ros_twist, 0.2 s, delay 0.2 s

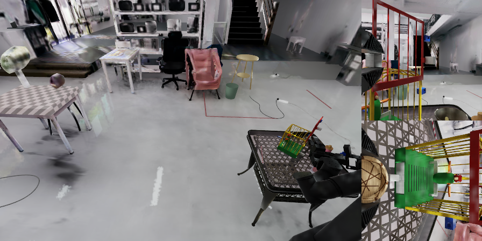R 382 -78 67, 81 38 -45, 42 -91 1, 68. L 416 42 244, 81 -58 0, 0 0 -100, 22. Camera -163 1197 1055, 77 -23 -59, -29 -96 0

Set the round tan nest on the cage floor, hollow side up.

right_twist: {linear: {x: 0.039, y: 0.020, z: 0.006}, angular: {x: 0.00, y: 0.00, z: 0.00}}
right_gripper: {position: 0.026}
left_twist: {linear: {x: 0.000, y: 0.000, z: 0.000}, angular: {x: 0.00, y: 0.00, z: 0.00}}
left_gripper: {position: 0.000}
